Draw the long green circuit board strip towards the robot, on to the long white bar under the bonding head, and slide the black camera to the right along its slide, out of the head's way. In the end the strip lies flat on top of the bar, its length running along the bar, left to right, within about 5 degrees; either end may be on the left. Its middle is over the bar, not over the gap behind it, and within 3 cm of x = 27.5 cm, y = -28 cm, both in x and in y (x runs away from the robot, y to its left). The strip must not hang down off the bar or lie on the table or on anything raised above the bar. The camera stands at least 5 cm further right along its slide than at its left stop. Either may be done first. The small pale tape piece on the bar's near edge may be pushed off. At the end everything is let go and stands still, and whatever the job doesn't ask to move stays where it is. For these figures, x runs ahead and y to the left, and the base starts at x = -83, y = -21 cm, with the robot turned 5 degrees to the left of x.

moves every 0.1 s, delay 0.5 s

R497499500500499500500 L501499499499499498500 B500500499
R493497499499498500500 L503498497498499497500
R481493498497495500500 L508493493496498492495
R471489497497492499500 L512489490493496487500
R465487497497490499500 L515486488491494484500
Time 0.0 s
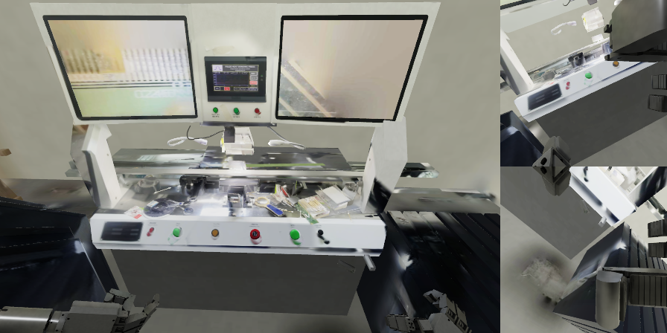C530 R612672340484572568402494483124e605634238 L402670353468543585595507532129e386629262 E500530

R462486497496489499500 L516485487491494482500
R462485497495488499500 L516486487491494482500
R462485497495488499500 L516485487491493482500
R463486497496489499500 L515486487491494483500e509504489
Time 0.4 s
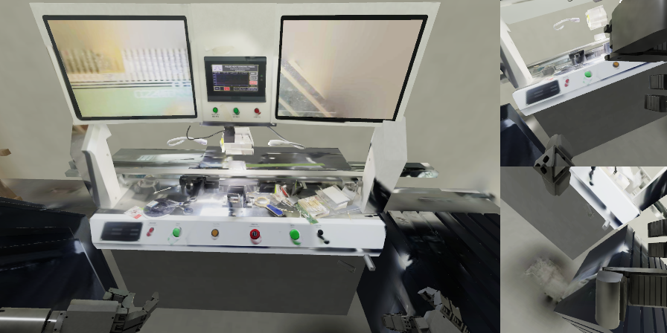C530 R607670340481574565403495478124e606634236 L403669351469551581594501535122e388629262 E500530

R462485497496489500500 L515486487491494482500e507504487
R462484497496489500500 L515485487491494482500
R462485497496488499500e490501490 L516485487490493482500
R462485498495489499500e486501488 L516485488491493482500
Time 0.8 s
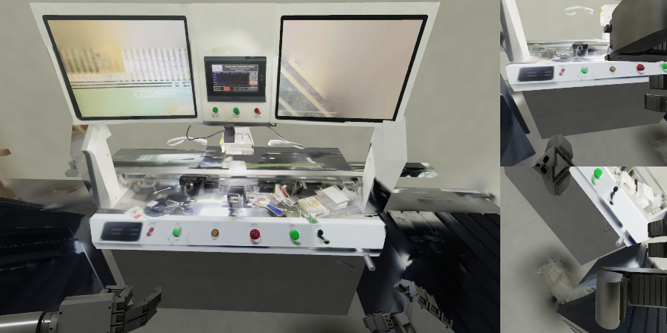C530 R591665339473578556408495461124e608634233 L410663345478569569587482546122e394630261 E500530

R461484497495489500500 L516485487491493482500e517503484
R463485498496489500500 L515486487491494483500e515502481
R462485498496489499500e483501494 L515486487491494482500
R462484498496489499500e478500492 L516485487490493482500
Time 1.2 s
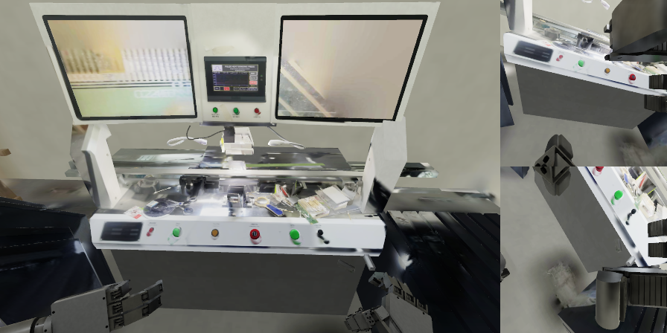C530 R575659338466582545416494446124e608634232 L416656340492583555575468558122e400632257 E500530

R462484497495489500500 L515485487490493482500
R462484498495489500500 L515485487491493482500
R462483499496488500500e477499501 L515485487491493482500e528494482
R465484499496489500500e474498498 L515486488491493483500e527493482
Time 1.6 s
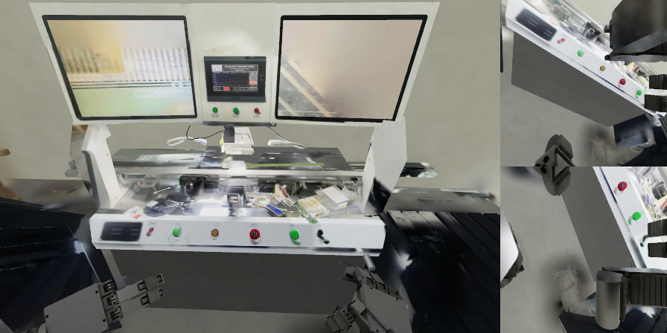C530 R559653337461586532427492432124e604634231 L423650334512590542558459570122e409632252 E500530

R465485498495490501500 L514487488491493484500
R472488499496492500500 L511489490493495487500
R479490499498494500500e481498501 L508492493495496490500
R488493500499497501500e481497491 L505495496497498494500
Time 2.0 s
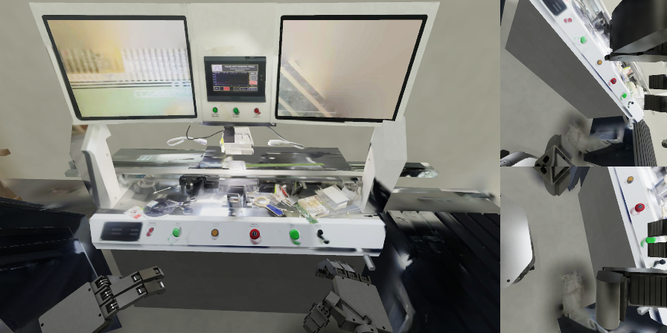C530 R542647336459589519440489421124e597635231 L429644328533589531539458582122e421630247 E500530

R494496500 L503497498
R499498500
hold
hold
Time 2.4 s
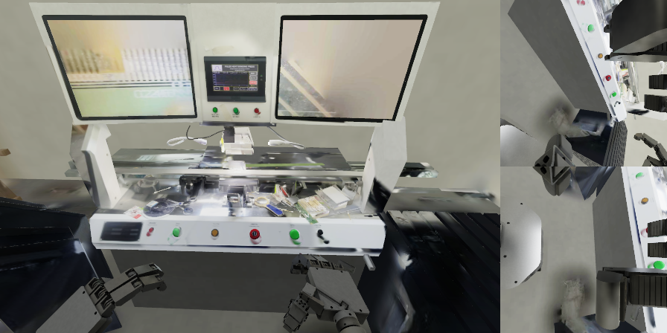C530 R529642335459591508452485414124e590634234 L434639324549584523523462590122e432627242 E500530

hold
B505500499
B510499499
B514499499
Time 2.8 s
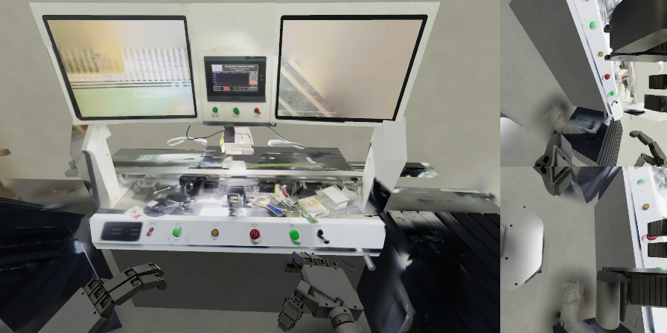C530 R527640335457590506454484413124e586634232 L435638323552582522520463591122e434626241 E500530

B518499499
B519499499
B519498499
B519498499
B519498499
B519498499
B520498499
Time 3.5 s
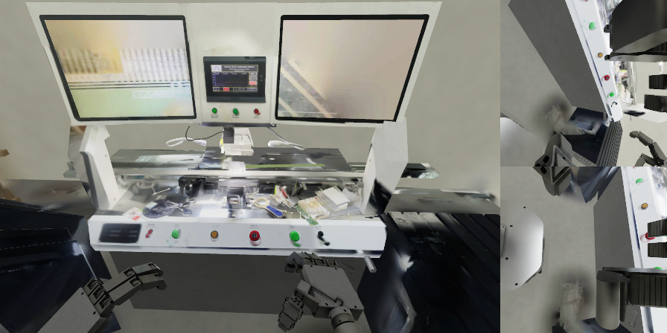C530 R527640335457590506453484413124e585634232 L435638323552582522520463591122e434626241 E500530

B520498499
B520498499
B520498499
B519497499
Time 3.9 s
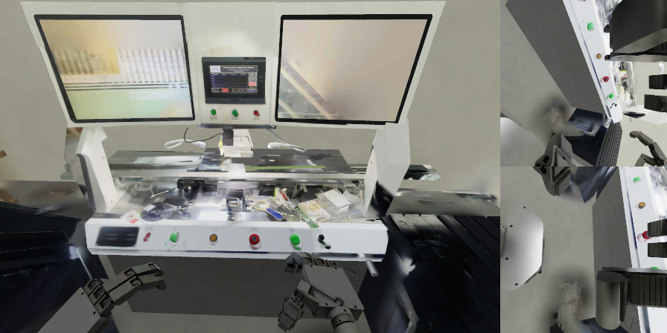C530 R527640335457590506453484413124e585634232 L435638323552582522520463591122e434626241 E500530

B519497499
B519497499
B519498499
B519498499
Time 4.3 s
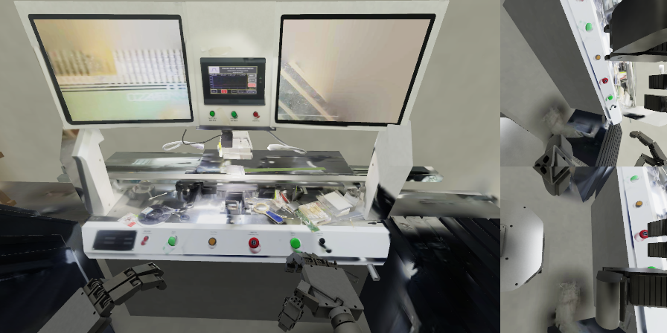C530 R527640335457590506453484413124e585634232 L435638323552582522520463591122e434626241 E500530

B519498499
B520498499
B520498499
B520498499
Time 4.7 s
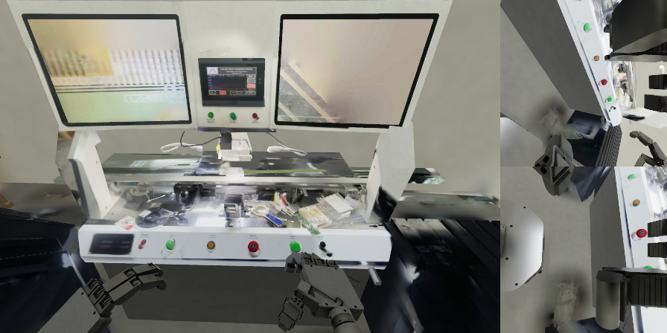C530 R527640335457590506453484413124e585634232 L435638323552582522520463591122e434626241 E500530

B519498499
B519498499
B519498499
B519498499
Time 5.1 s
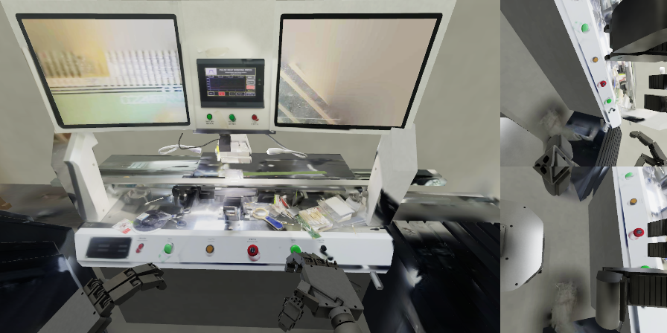C530 R527640335457590506453484413124e585634232 L435638323552582522520463591122e434626241 E500530

B520498499
B520498499
B520498499
B519497499
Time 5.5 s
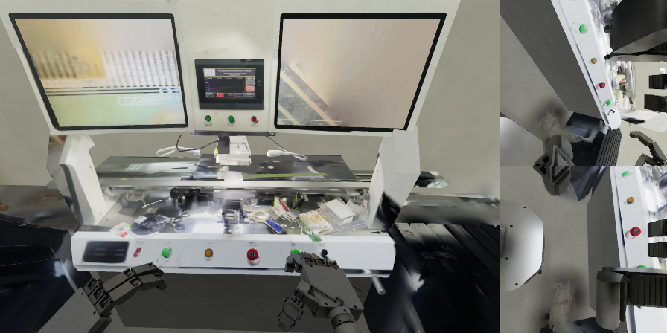C530 R527640335457590506453484413124e585634232 L435638323552582522520463591122e434626241 E500530

B519497499
B519497499
B519498499
B519498499
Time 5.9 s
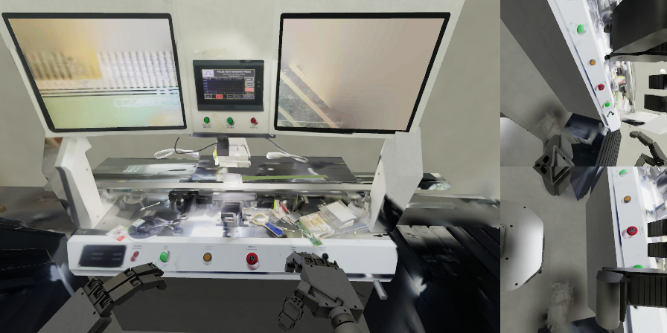C530 R527640335457590506453484413124e585634232 L435638323552582522520463591122e434626241 E500530

B520498499
B520498499
B520498499
B520498499
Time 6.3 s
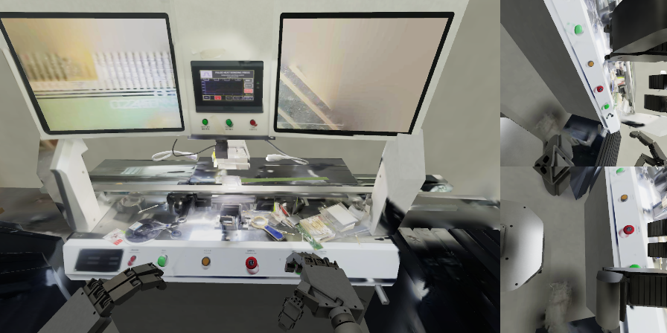C530 R527640335457590506453484413124e585634232 L435638323552582522520463591122e434626241 E500530

B519498499
B519498499
B519498499
B519498499
